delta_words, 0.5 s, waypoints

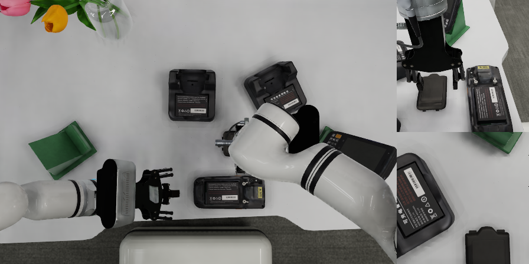R 88 831 48, 0 100 0, 0 0 -100, 57. L -45 780 -39, 71 71 0, 0 0 -100, 0. Camera 878, 0 99 10, 100 0 0

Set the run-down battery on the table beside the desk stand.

R left 50 up 22 near 91 tipaway 0 close 1 L right 0 tipaway 0
